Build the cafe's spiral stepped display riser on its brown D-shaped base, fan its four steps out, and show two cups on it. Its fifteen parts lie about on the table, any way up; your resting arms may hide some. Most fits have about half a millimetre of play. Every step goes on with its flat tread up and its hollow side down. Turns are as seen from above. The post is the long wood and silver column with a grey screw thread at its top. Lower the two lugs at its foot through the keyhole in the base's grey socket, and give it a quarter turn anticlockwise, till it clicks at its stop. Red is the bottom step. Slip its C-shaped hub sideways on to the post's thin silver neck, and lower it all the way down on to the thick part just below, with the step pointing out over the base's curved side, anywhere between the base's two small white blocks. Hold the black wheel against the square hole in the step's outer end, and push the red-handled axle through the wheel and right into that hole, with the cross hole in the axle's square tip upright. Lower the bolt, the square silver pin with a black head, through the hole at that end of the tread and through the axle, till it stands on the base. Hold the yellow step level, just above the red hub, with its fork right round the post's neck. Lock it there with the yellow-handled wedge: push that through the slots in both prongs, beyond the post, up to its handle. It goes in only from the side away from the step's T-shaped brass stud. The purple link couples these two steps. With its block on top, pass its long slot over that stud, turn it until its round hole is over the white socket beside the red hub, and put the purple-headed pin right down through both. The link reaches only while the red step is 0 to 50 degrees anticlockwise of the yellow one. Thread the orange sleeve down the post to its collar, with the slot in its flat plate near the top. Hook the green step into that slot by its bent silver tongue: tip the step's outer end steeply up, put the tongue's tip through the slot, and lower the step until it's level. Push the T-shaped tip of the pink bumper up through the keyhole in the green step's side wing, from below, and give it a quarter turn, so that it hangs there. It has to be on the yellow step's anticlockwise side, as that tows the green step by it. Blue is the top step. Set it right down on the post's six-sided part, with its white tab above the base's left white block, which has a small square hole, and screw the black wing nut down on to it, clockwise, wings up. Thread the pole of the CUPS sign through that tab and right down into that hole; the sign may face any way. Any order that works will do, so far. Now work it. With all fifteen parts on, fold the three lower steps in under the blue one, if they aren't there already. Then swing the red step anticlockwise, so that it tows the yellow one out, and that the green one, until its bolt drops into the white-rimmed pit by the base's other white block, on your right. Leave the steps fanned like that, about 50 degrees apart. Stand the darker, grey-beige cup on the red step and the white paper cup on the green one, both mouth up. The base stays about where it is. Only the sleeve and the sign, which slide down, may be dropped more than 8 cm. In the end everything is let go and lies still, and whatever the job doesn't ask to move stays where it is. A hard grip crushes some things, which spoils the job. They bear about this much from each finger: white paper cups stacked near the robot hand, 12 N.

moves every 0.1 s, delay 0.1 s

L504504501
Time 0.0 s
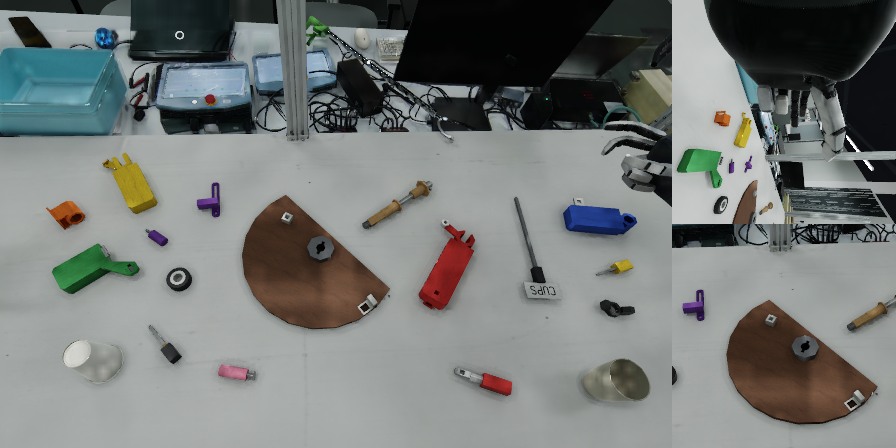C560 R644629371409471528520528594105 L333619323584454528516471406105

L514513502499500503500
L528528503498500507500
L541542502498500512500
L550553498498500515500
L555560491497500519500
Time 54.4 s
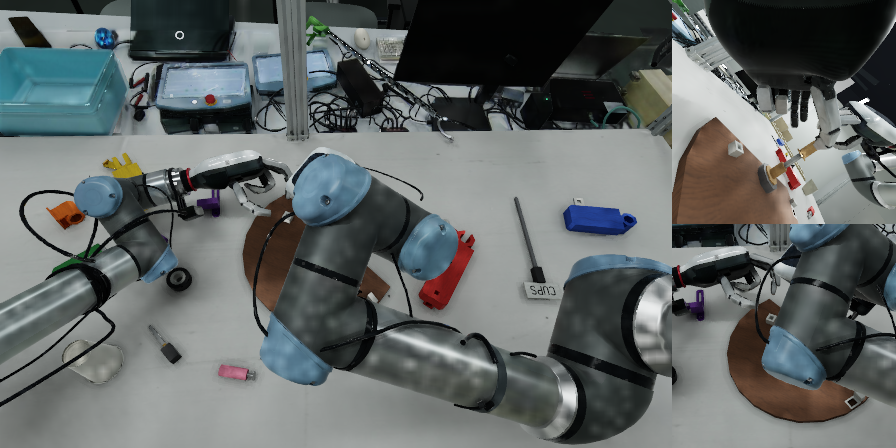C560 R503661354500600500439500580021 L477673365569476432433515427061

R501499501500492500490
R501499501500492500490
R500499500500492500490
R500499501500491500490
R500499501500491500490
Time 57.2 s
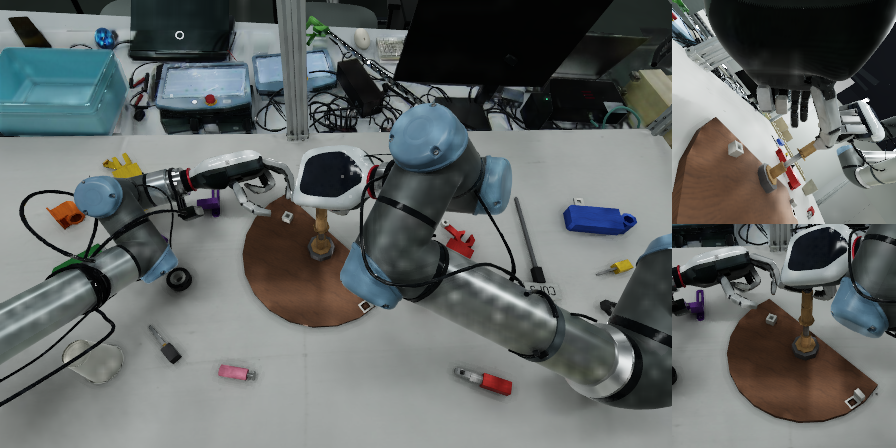C560 R503661354500600500408500539021 L477673365569476432433515427061

R500501500500496500490
hold
hold
hold
hold
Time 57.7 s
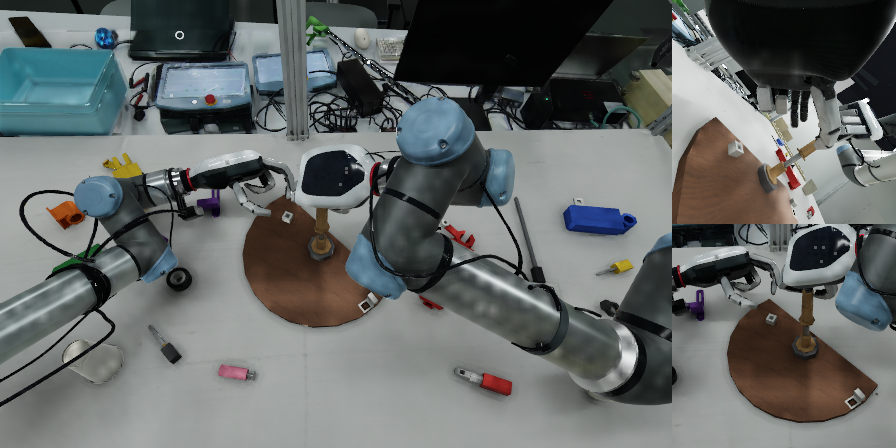C560 R503661355500600500406500534021 L477673365569476432433515427061

hold
R499500499499498500490
R499500499499496500490
R499500499499494500490
R500500500500500500490
R500500500500500500490
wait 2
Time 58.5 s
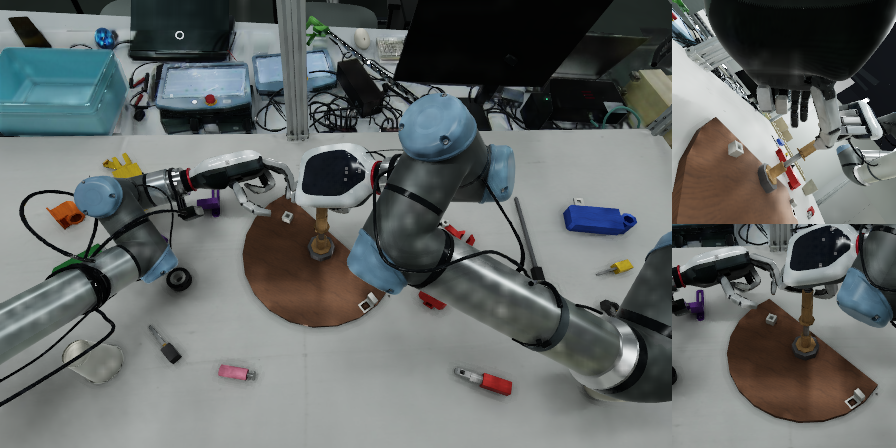C560 R503661354500600500405500532021 L477673365569476432433515427061

hold
R500500500500500500514
R500500500500500500509
R500500500500500500509
hold
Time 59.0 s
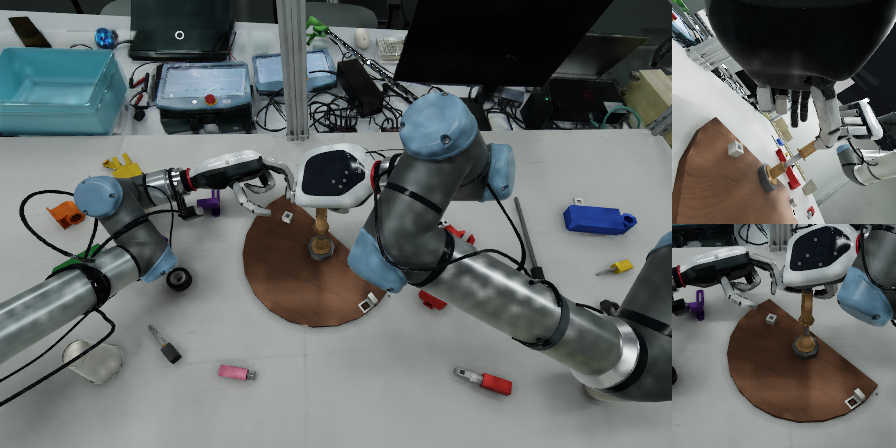C560 R503661354500600500405500531021 L477673365569476432433515427061

hold
hold
R500498500500500500518
R500495500500500500518
R500485500500500500511
R499475500500500500505
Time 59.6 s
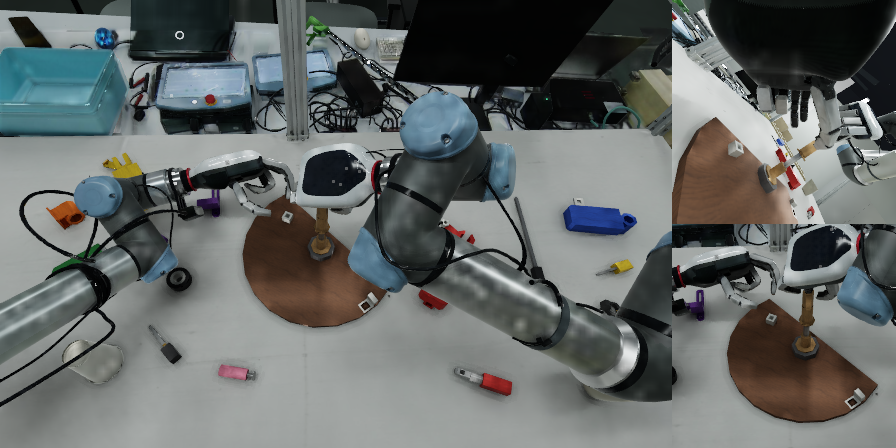C560 R503660354500600499405500531033 L477673365569476432433515427061

R498469500
R498469500
R498469501
R498469501
R498480500
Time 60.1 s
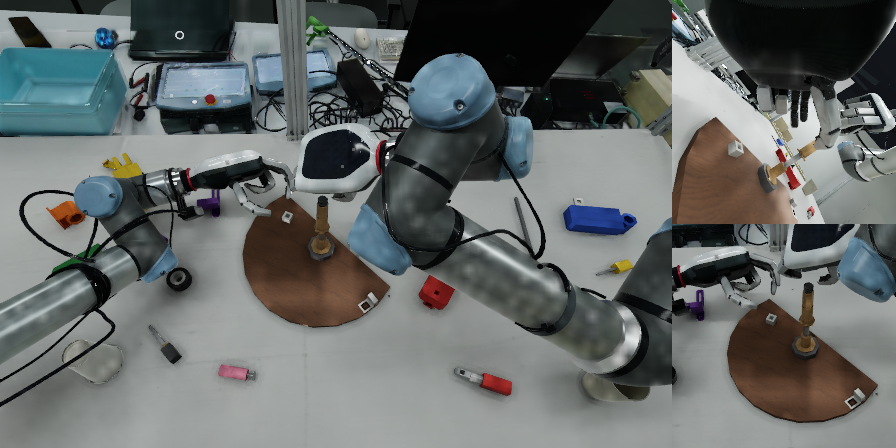C560 R503648354501600499405501532033 L477673365569476432433515427061

R498489500
R498497500
R498498500
R498498500
R498498500
R498498500
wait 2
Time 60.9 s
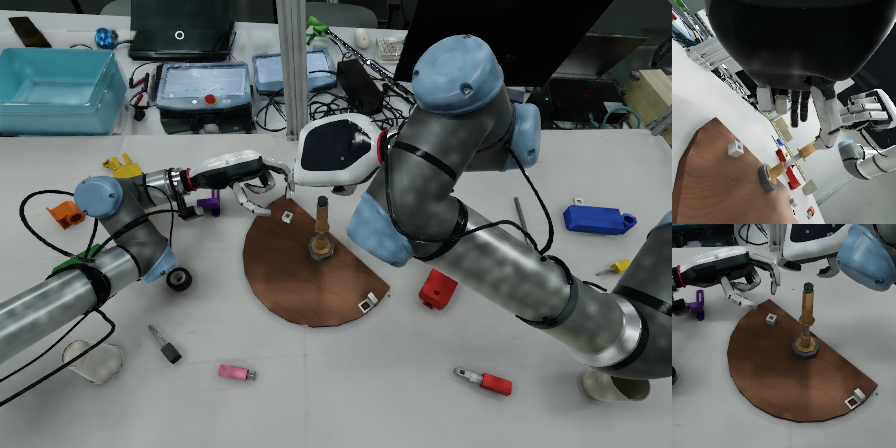C560 R503645354500600499405500531033 L477673365569476432433515427061

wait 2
L501479502
L501458504
L499462504
L497483504
L498500501
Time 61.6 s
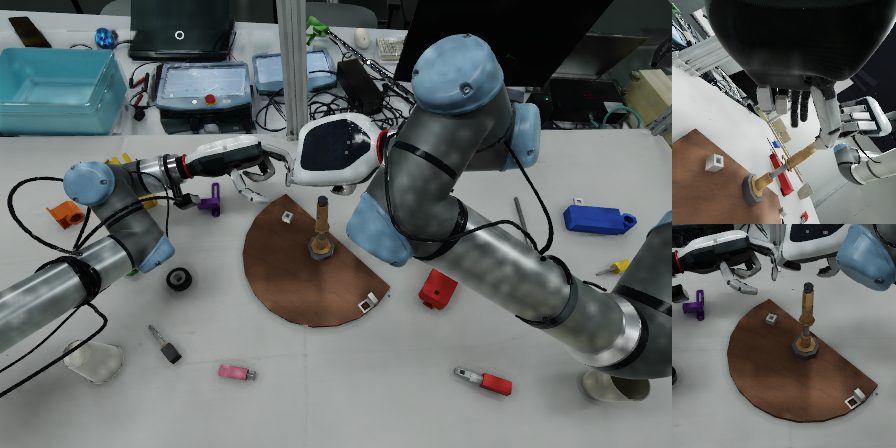C560 R503645354500600499405500531034 L478663366569476432433515427061

hold
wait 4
R514483498503501500520
R528465495505503499520
R540452494507504498529
R541453495506505497522
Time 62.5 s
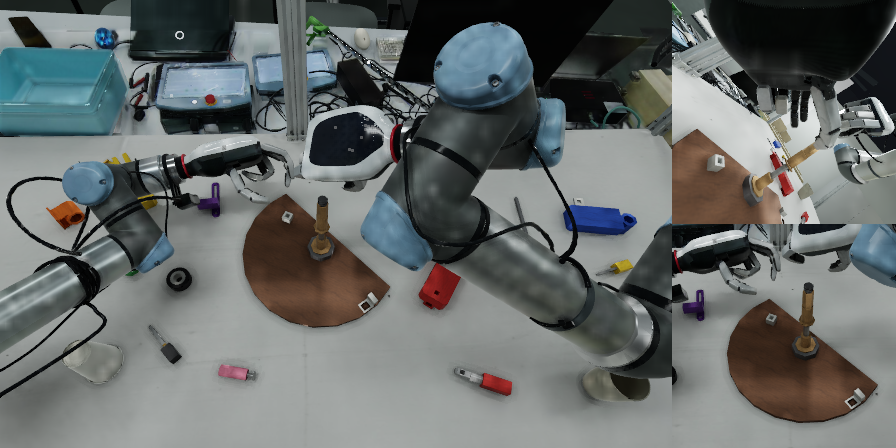C560 R508636353501600504406499533052 L478663366569476432433515427061

R540453495506505498524
R540453494506505498516
R539453494506504498510
R541454494506504498505
R525470497504503499500
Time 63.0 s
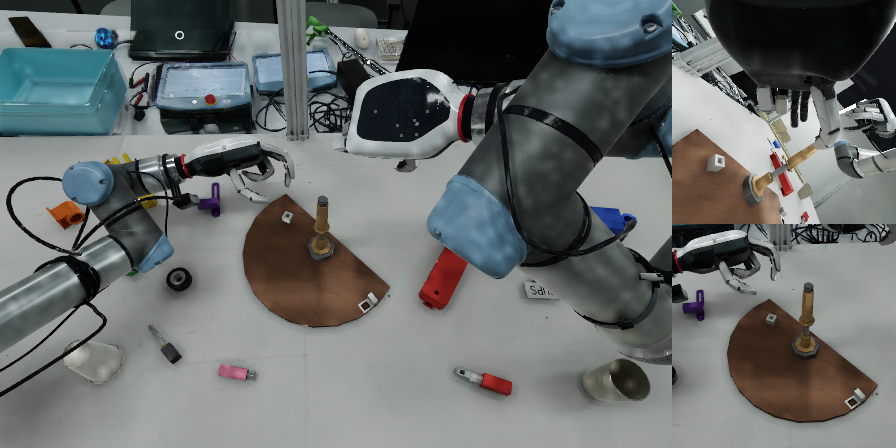C560 R526615351505599513408499540076 L478663366569476432433515427061

R511487498
hold
hold
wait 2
R501508501
R506526507502501499500
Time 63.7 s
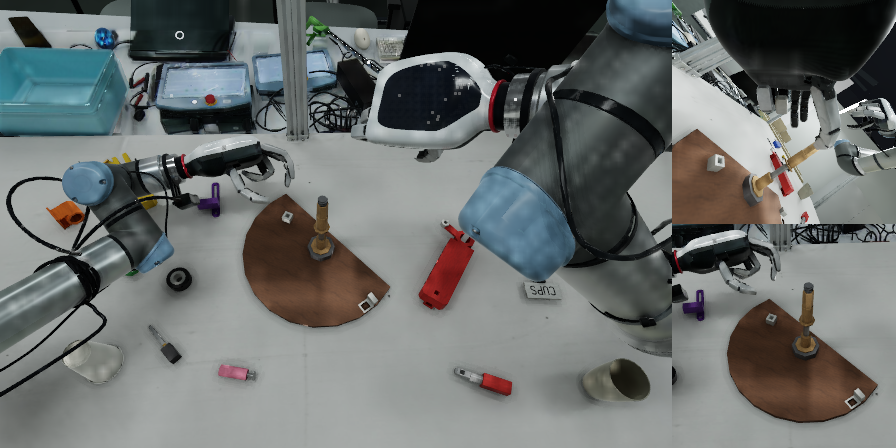C560 R530610350505599516409498541076 L478663366569476432433515427061

R513553513504502498500
R523580516506504497500
R533600512506505497500
R545612504507506496500
R557615494508506495500
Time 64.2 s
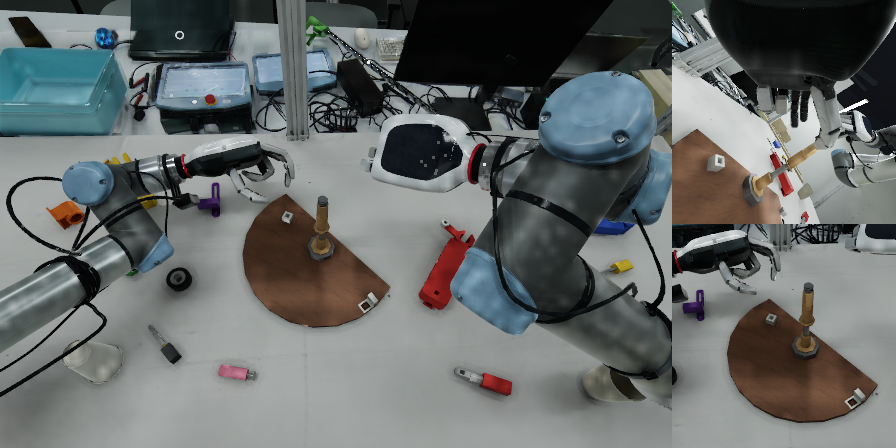C560 R539639355509597523411498545076 L478663366569476432433515427061

R567610484509506494500
R574598476509505494500
R575582472508505494500
R571563472507504494500
R558545477505504495500
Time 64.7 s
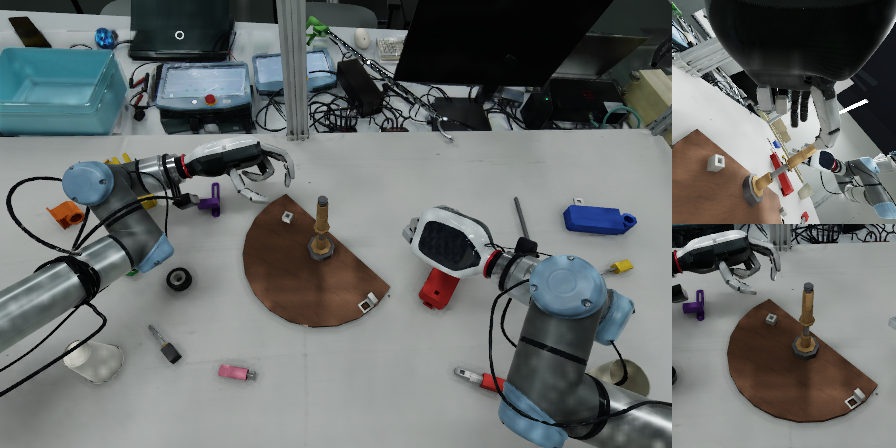C560 R568682347520592534415499552076 L478663366569476432433515427061

R539527485503502496500
R518512493
R506503498
hold
hold
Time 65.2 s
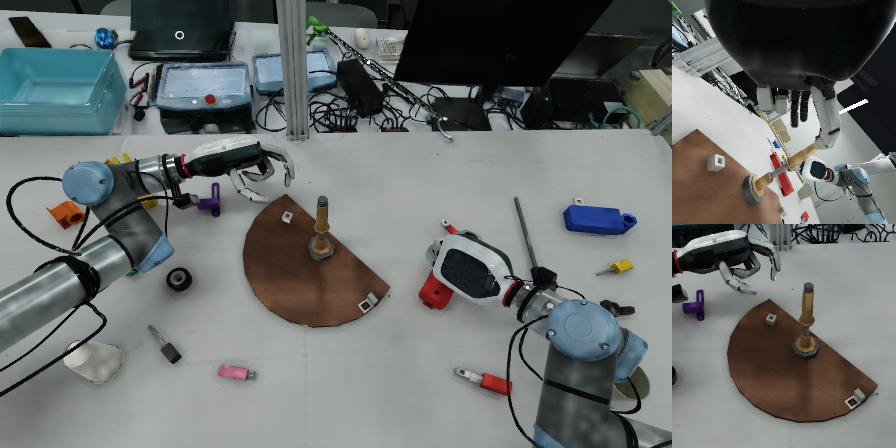C560 R581692342524590537416500554076 L478663366569476432433515427061

hold
R502504502
R502508503
R503511504
R502509504
R502507504
R502507504
R502506504
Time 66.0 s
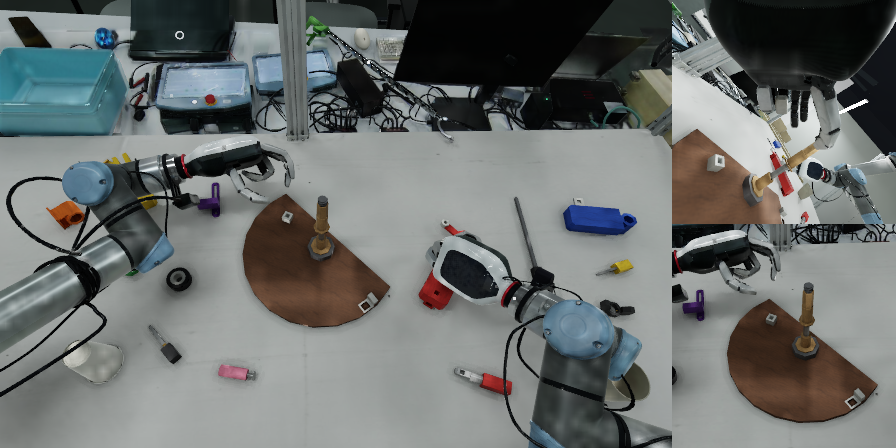C560 R582696343524590537416500554076 L478663366569476432433515427061

R501506504
R501505504
R501505503
R501504502
R501503502
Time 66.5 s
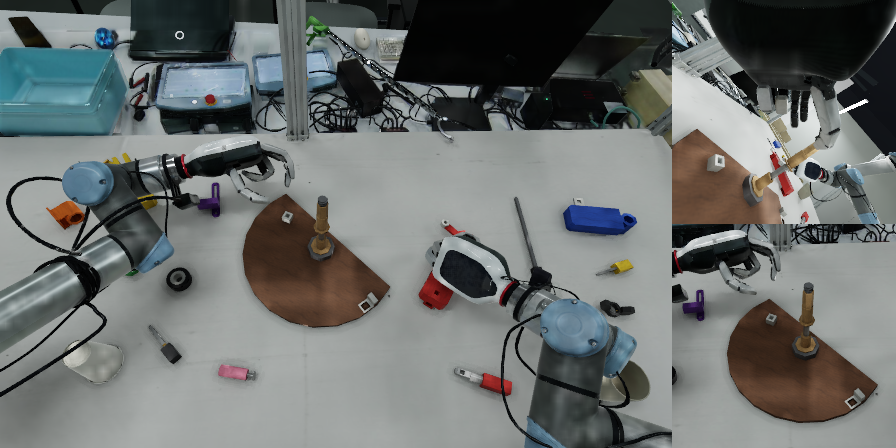C560 R583698344524590537416500554076 L478663366569476432433515427061

R501503502
R500503502
R500503502
R500503502
R501503502
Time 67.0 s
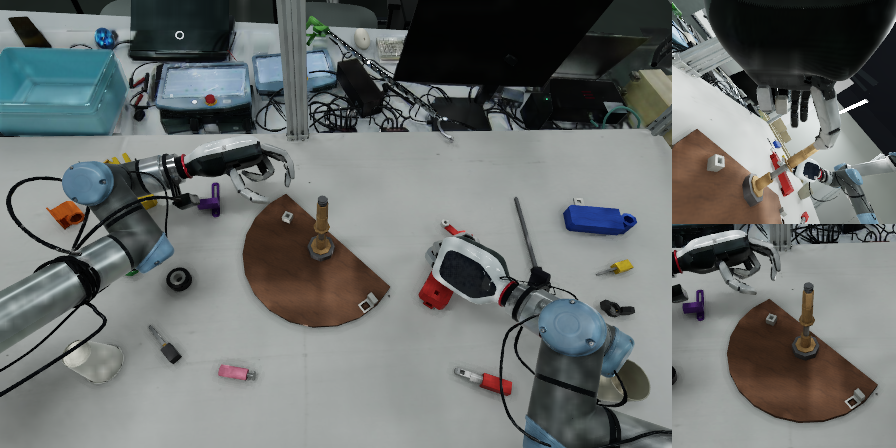C560 R583699344524590537416500554076 L478663366569476432433515427061

R501503502
R500502503
R501502503500499501500
R500502502
R501503502
